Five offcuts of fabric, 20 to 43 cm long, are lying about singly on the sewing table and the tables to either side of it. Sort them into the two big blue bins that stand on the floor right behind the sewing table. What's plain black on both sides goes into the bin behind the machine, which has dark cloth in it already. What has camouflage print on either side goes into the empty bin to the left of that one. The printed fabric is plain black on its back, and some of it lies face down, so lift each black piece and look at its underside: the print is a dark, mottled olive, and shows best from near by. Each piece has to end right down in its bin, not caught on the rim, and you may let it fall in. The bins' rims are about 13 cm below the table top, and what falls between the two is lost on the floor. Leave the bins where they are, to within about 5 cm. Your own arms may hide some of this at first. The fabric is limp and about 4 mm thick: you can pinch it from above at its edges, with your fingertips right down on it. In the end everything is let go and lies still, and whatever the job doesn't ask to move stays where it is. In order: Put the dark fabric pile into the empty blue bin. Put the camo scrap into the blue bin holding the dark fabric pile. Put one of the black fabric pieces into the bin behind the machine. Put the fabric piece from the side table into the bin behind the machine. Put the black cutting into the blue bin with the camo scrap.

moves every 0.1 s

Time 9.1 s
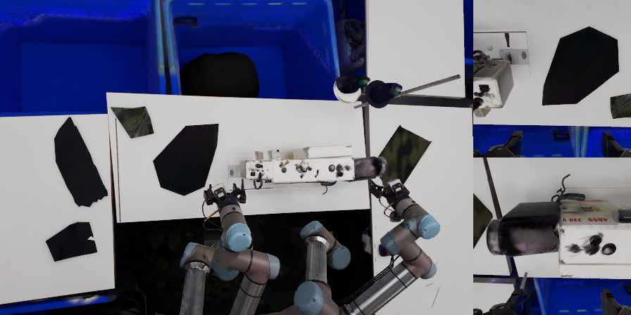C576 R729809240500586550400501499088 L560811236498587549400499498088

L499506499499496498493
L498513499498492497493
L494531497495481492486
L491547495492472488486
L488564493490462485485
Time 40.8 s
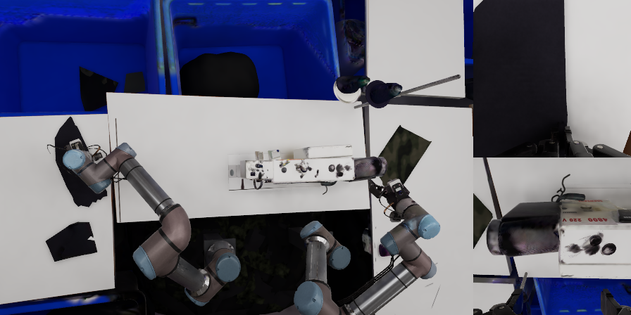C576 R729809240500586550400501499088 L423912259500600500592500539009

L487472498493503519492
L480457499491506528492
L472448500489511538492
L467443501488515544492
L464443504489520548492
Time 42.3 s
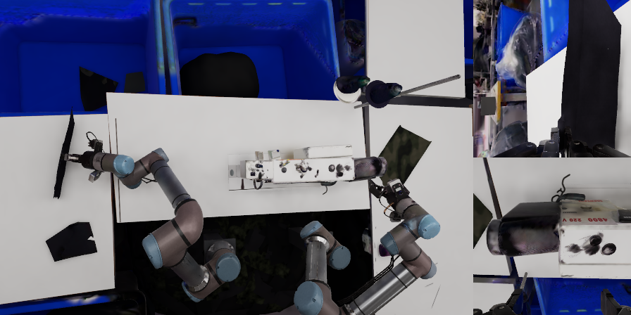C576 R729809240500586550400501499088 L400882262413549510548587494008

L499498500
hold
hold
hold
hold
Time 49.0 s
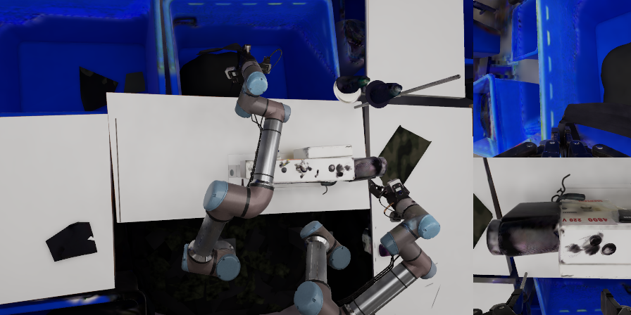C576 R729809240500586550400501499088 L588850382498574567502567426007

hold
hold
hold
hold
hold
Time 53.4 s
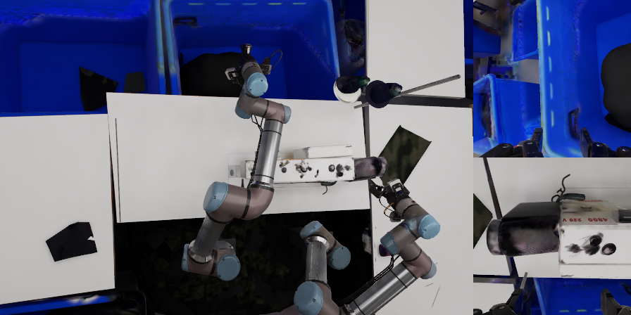C576 R729809240500586550400501499088 L588848381498574567502567426045

hold
hold
L495501494499500500500
L489502487
L474506469497500500500
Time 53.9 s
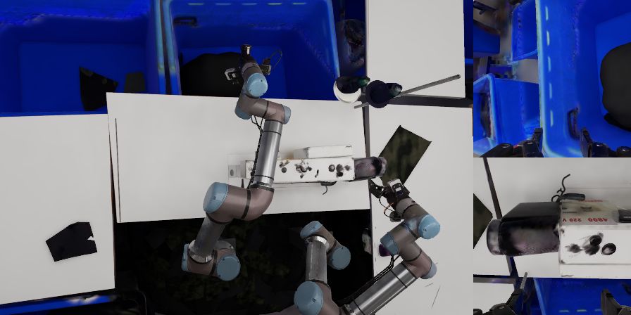C576 R729809240500586550400501499088 L587849380498575567502567425045

L459510452495499500500
L445514435493499500500
L436516423492499500500
L430518414492499500500
L426519410492498500500
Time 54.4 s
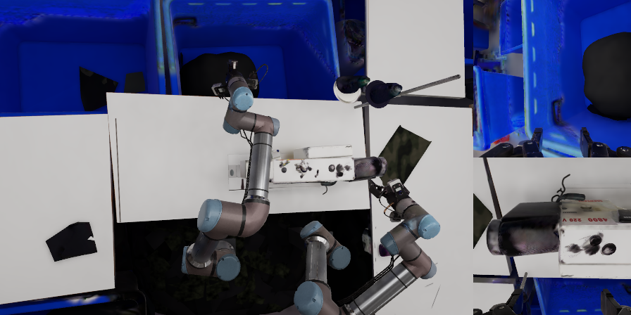C576 R729809240500586550400501499088 L572853360497579561503561421045

L425520408492498500500
L424520407491498500500
L424520406491498500500
L424520406491499500500
L424520406491499500500
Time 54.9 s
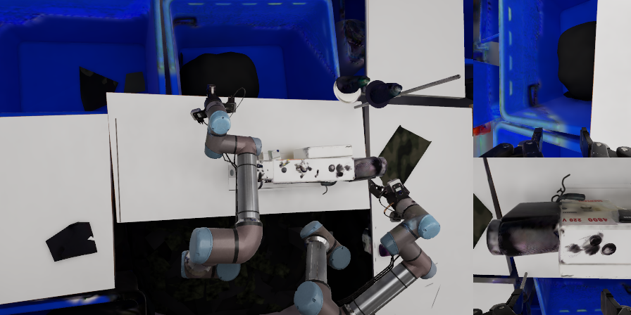C576 R729809240500586550400501499088 L550858332496584554505554416045

L424520406491499499500
L424520406491499499500
L425520406491498499500
L425520406491498500500
L425520406491498500500
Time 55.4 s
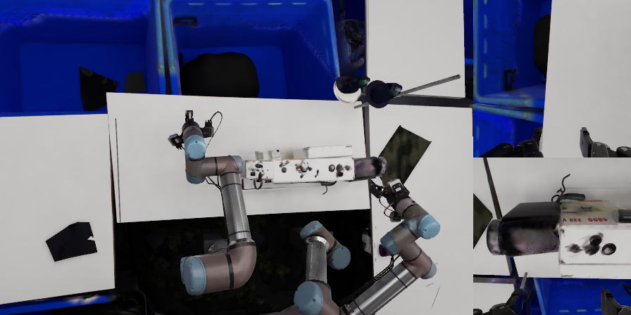C576 R729809240500586550400501499088 L528864303496589546507546411045

L425520406491498500500
L425520406492499499500
L425520406492499499500
L425520406492499499500
L425520406491499499500
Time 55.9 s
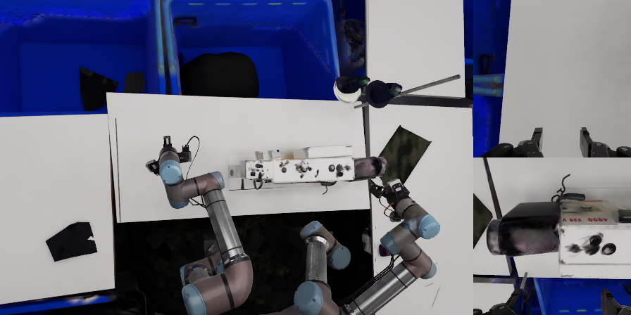C576 R729809240500586550400501499088 L506870274496592538508538408045

L425520406491498499500
L426520406491498499500
L426520406491498499500
L426520406491498499500
L426520405491499499500
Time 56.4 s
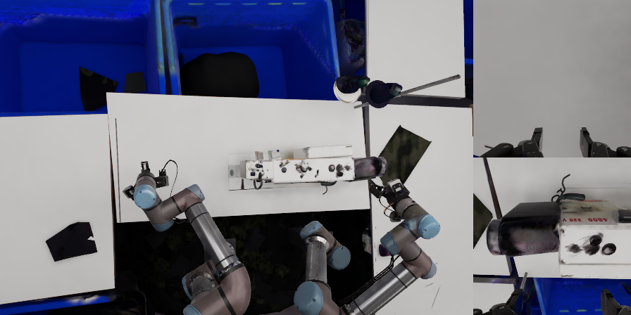C576 R729809240500586550400501499088 L485876245496596529511529405045

L426520405491499499500
L426520405491499499500
L425521406491499499500
L425520407491498499500
L425521406491498499500
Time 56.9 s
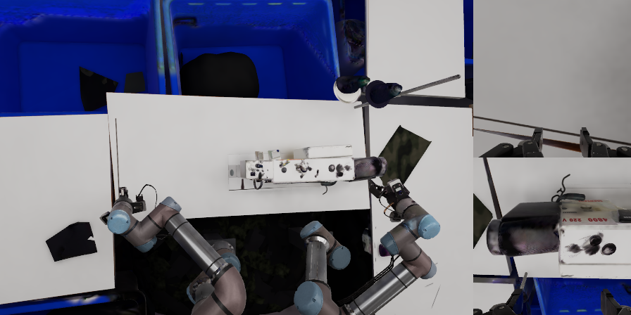C576 R729809240500586550400501499088 L463881216497598520512520403045

L425520406491498499500
L425520406492498499500
L425520406492499499500
L425521406492499499500
L425521406491499498500
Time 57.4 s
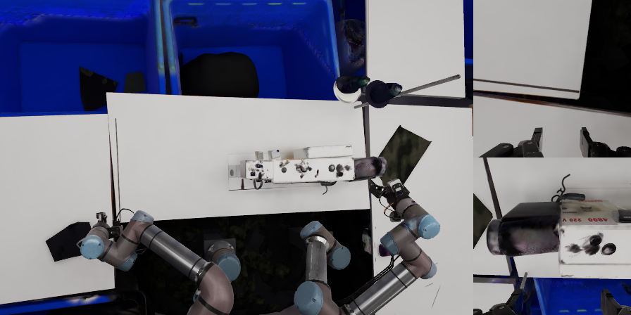C576 R729809240500586550400501499088 L444886190498599512514512402045

L425521406491498498500
L426520407491498498500
L433519415492498499500
L440517423493499499500
L453514439494499499500
